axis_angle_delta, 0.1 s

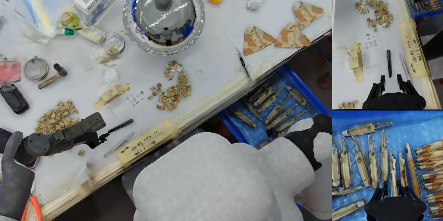R -22 -433 -247, -1 -61 -79, -100 2 0, 21. L 322 121 75, -7 -62 -78, -99 12 0, 29. Camera 107 29 1121, 15 -10 -98, -55 -83 0

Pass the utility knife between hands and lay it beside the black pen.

right position: 1.8 -0.1 4.0; rotation: 0.08 -0.18 0.98 8.2; gripper: 2.1
left position: 0.0 0.0 0.0; gripper: 2.9
